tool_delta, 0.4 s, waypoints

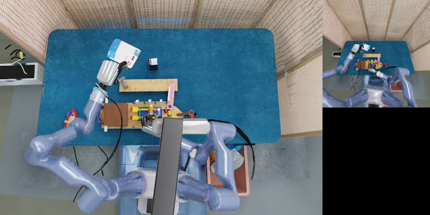R -49 1203 170, -2 51 86, -100 1 -2, 11, tips -31 88 127, -29 123 128, -28 83 92, -42 84 79, -72 98 93. L -169 1091 344, 66 74 15, 28 -43 86, 31, tips 17 79 124, 15 134 127, 15 85 84, 29 85 71, 58 99 87. Camera 1422, 0 99 17, 100 0 0

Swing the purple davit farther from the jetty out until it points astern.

R500500500500500500522t499497502i498510503l500500500 L524463450499503478473t498507496i497485494
